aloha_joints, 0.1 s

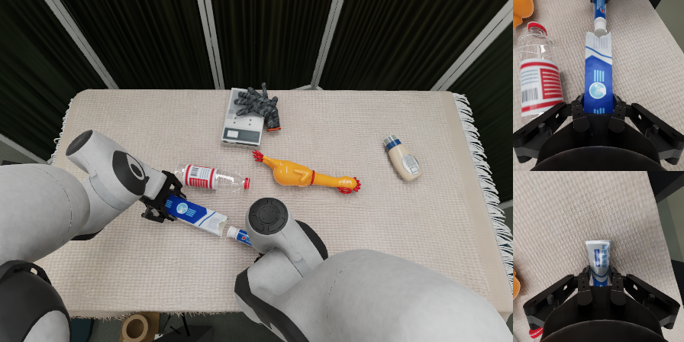R joints 18 10 11 -152 -12 160 107, 352 -46 32, -2 -5 -100, -93 37 0, 36. L joints -8 19 11 -136 -40 136 102, 449 222 35, -15 -39 -91, -94 35 0, 52. Camera 239 -12 849, 38 1 -93, 4 -100 0
[-0.136, 0.327, 0.200, -2.371, -0.693, 2.378, 1.784, 0.62, 0.308, 0.180, 0.198, -2.661, -0.206, 2.787, 1.863, 0.43]

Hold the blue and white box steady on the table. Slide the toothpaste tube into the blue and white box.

[-0.136, 0.327, 0.200, -2.371, -0.693, 2.378, 1.784, 0.15, 0.329, 0.218, 0.215, -2.588, -0.209, 2.747, 1.916, 0.00]
